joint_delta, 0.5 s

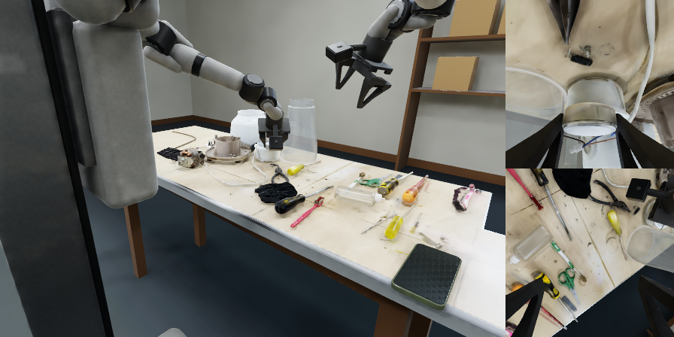R joints -49 57 -37 -84 -11 -59 -71, 475 -209 272, 6 42 -91, 37 84 41, 89. L joints -50 17 -72 -74 -60 17 -74, 547 91 78, 35 36 -86, -72 70 0, 46. Camera -205 -538 337, 68 65 -34, 69 -72 0

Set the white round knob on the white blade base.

R500500500500500500500501 L501495507515499489507489
